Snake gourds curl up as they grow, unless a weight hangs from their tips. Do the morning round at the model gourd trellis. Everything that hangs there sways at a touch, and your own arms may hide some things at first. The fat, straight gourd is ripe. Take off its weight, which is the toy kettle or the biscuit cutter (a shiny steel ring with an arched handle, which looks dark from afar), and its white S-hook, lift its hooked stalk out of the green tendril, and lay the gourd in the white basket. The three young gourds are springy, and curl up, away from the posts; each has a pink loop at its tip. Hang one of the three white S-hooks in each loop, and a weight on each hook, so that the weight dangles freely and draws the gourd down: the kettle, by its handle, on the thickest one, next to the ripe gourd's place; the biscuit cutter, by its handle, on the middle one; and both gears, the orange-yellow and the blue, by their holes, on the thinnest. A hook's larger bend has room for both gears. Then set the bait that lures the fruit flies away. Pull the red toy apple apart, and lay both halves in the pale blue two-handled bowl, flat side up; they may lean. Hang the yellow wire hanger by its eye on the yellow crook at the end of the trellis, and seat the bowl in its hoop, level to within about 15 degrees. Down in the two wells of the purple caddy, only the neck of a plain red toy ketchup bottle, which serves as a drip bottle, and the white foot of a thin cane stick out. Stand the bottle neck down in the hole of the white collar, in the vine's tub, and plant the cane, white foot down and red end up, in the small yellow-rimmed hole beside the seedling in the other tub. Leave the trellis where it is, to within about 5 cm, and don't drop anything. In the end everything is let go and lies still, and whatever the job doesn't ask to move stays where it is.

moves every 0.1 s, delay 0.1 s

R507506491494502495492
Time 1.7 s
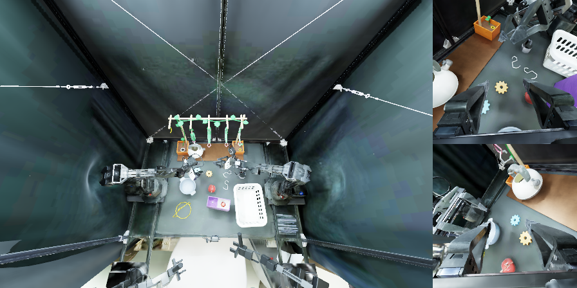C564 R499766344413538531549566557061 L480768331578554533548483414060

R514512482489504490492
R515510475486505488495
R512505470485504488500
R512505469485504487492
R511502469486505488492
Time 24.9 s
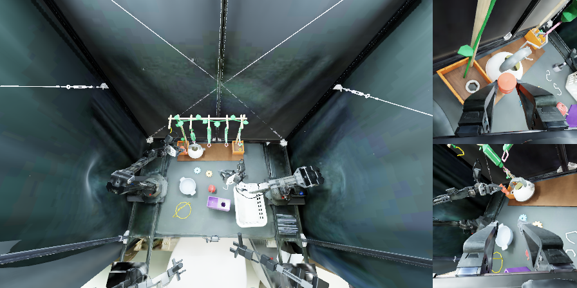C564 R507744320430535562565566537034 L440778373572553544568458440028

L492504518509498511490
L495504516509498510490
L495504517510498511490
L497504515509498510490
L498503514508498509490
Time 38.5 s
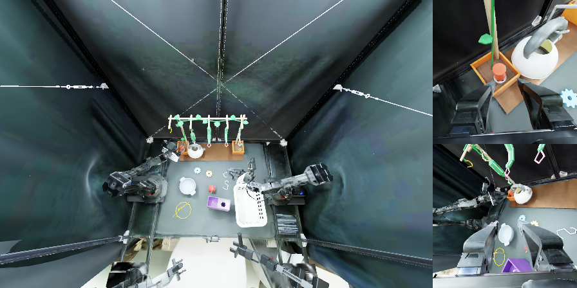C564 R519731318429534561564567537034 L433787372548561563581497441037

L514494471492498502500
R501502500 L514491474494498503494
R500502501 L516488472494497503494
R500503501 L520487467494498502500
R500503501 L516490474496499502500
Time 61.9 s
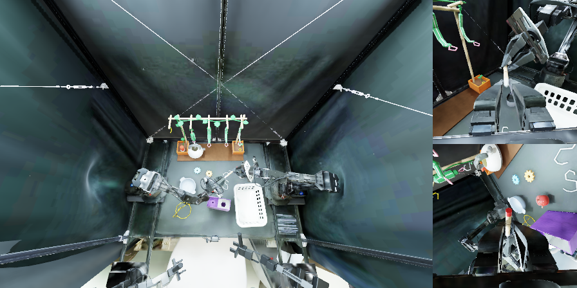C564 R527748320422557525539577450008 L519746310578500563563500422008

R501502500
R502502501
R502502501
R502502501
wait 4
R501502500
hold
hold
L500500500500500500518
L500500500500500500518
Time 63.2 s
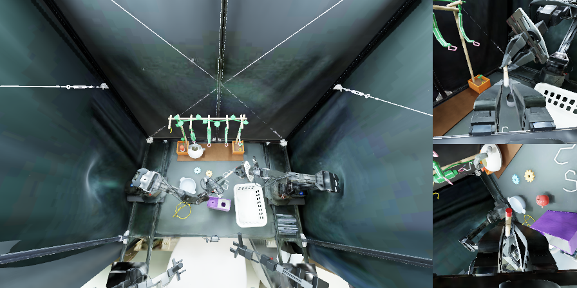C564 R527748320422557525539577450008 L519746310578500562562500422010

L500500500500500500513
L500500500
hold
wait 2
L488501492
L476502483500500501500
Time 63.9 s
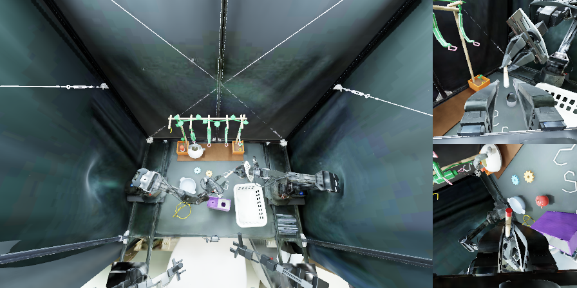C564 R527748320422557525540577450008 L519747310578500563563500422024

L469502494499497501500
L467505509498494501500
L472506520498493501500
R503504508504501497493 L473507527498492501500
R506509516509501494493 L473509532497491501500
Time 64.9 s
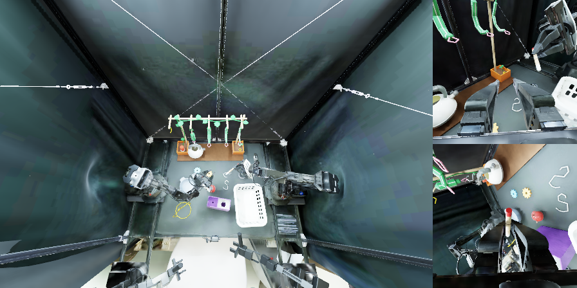C564 R531752329429560536547579461008 L496753323566506575575499434024

R506511516509500493493 L478509527499492502500
R506510515509500493493 L478509527498493502500
R507510517510500492493 L476509529498492501500
R508511521511500491493 L472511534498491501500
R507509516509500492493 L479510526498493501500
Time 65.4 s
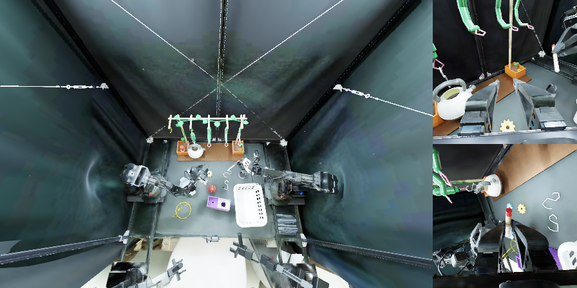C564 R533756336435561544555579472008 L487755334558509581582499442024

R507509515509500492493 L479509526498493502500
R508511517510500491493 L476511528498492502500
R508511520511500490493 L472512533498491502500
R507509516508500492493 L479510525498493502500
R507509515508500491493 L479510524498493502500
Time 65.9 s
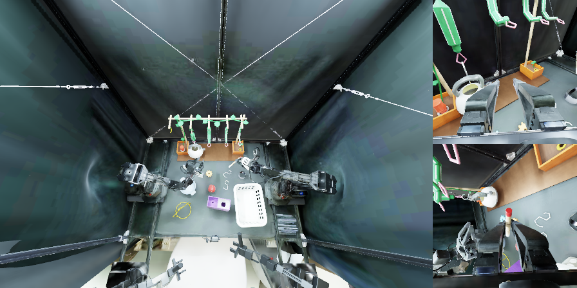C564 R536759343442562553564575482008 L477759346548512587588499452024

R508510517509500490493 L476511527498493502500
R509512520510500489493 L472513532497491502500
R507509515508500492493 L478510526498493502500
R507509515508499491493 L478510525498493502500
R507509517509499490493 L477511526498493502500
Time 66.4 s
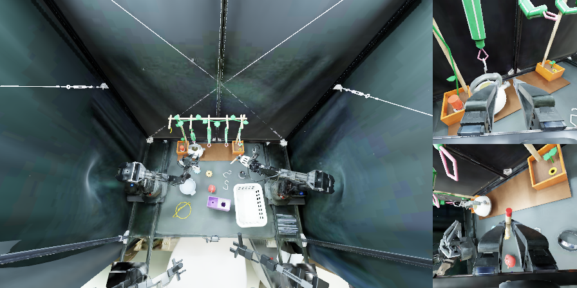C564 R539763350450562561573567492008 L467762358538515591592500462024

R509510521510500488493 L472512532498491502500
R508508515507500491493 L478510524498493502500
R509509520509499488493 L488507513499497502500
R509510527512499485493 L496504504
R511511533514499482493 L498504501
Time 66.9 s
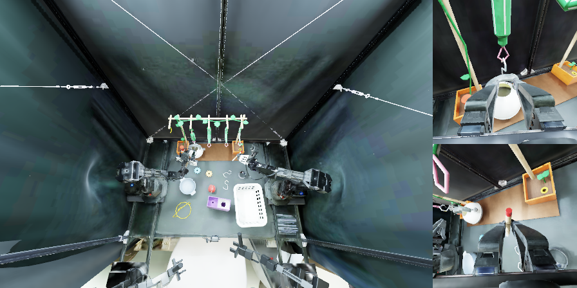C564 R543767359460561569584554501008 L460765366530517594595501469024

R511510534515498482493 L498504502
R510509535515498482493 L499501502500499500500
R510508535515498481493 L501499501
R510509534513498482493 L501500501
R509506531511498485493
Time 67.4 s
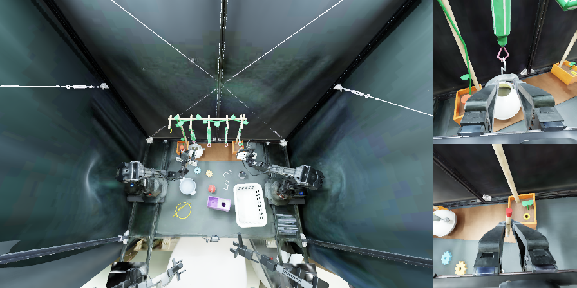C564 R548774373475556579596526512008 L460765366530517594595500469024

R507504525509498487493
R505501521508498490493
R504501517507498492493
R504499515506499494493
R502498512505500495493
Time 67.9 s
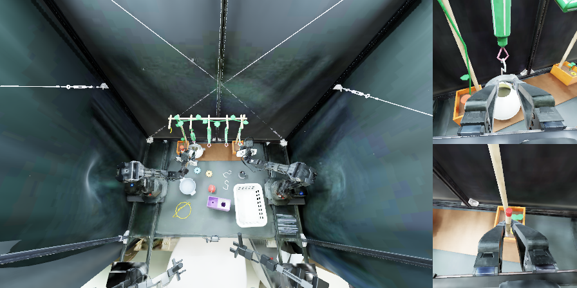C564 R551778382481552583598508517008 L460764366530517594595500470024

R502497511504500496493
R501497510504500497493
R502498511504500497493
R502497509504500497493
R501496506503500499493
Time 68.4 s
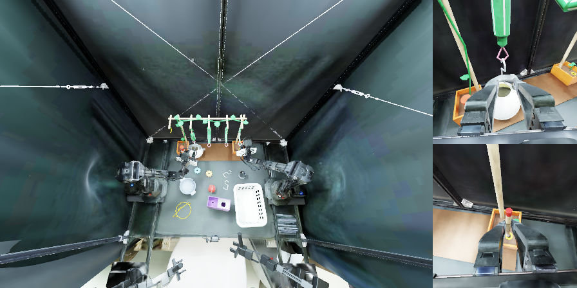C564 R552780385483550585598501519008 L460765366530517594595500470024

R499495503
R499495502
R499496502
R499495502
R500495502
R499494502
R500494502
R499495501
R500494502
R499495501
R499495501
R499495501
R500495502
R500495502
R500495502
R499495501
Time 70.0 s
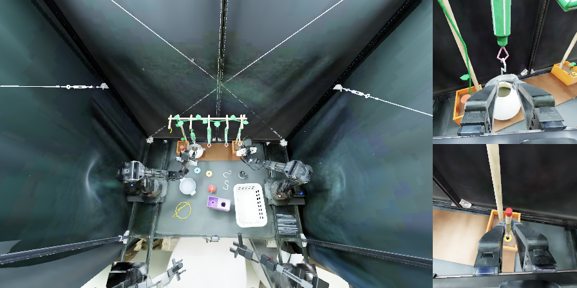C564 R552780385483549585598500519008 L460765366530517594595500470024

R499495501
R499495502
R500495502
R499495501
R499496501
R499495501
R500495501
R500495502
R500496501
R499495501
R498501499
R498506497
R498510496
R498510495
R499509496
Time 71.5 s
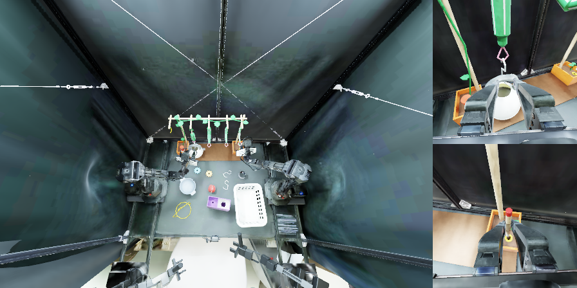C564 R552782385484548586598501518008 L460765366530517594595500470024

R500509496
R501509497
R501507497
R502506498
R502504498
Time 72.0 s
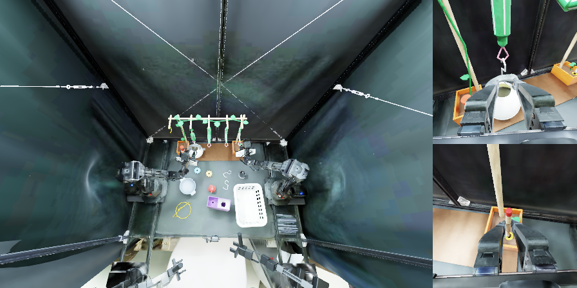C564 R552785385484548586598501518008 L460765366530517594595500470024

R502503498
R502502498
R502501499
R502501499
R502501498
R502501498
R503500499
R502500499
R502500498
R502500498
R502500498
R502500498
R502500498
R502500499
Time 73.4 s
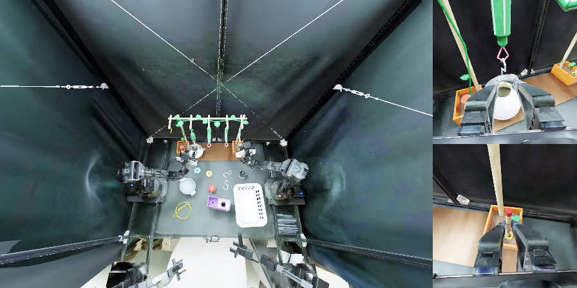C564 R552786385484549586598501518008 L460765366530517594595500470024

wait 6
R498499500
hold
hold
R501502499
R501504499500500499493
R502508499
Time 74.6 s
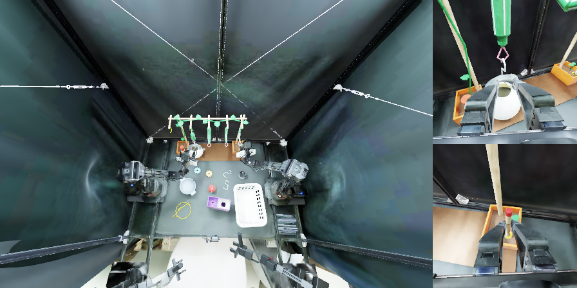C564 R553787385484548586598501518008 L460765366530517594595500470024

R502510499
R502510499499500498493
R502511498
R502514499
R502512499
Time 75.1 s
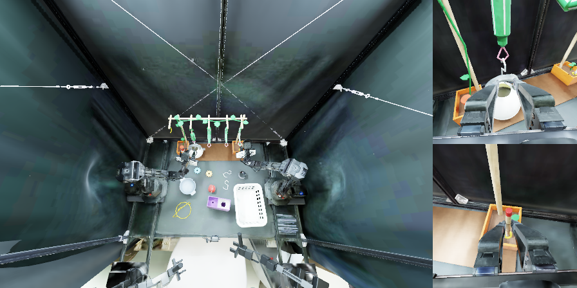C564 R553787385484547587598501518008 L460765366530517594595500470024

R503514498498500498493
R503516498497500499493
R502517498497500499493
R502517498
R502514498
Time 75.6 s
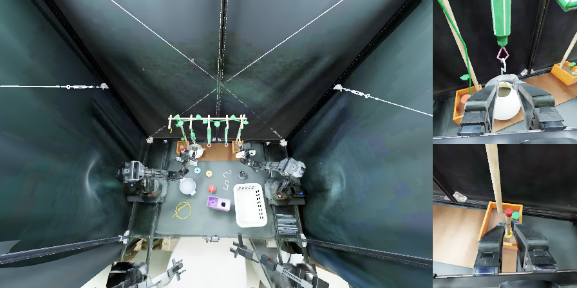C564 R553791385484548586598501518008 L460765366530517594595500470024

R502512499
R503514499
R500510500
R499505500500500499493
R499504500
